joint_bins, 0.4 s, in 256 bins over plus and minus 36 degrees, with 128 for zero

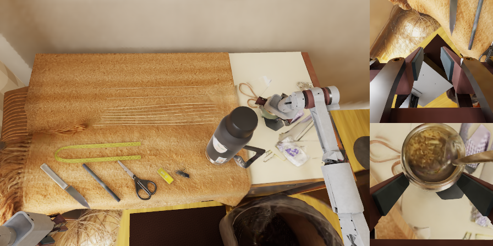R joints 161 -90 -88 -23 -18 73 40, 803 -371 46, 35 -27 -90, -62 -79 0, 73. L joints -116 -94 114 -118 -12 143 -77, 446 309 150, 0 0 -100, 70 -72 0, 29. Camera 448 50 779, 40 -11 -91, -8 -99 9

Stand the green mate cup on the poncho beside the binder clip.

128 128 129 117 128 140 125 103 128 128 128 128 128 128 128 97
